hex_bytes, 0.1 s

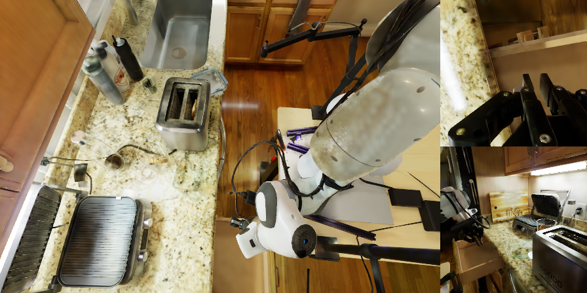R 68 808 46, -34 93 16, 89 37 -26, 16. Camera 859, 0 91 40, 100 0 0

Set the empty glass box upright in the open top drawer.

85A75F8007FA80A838D0A
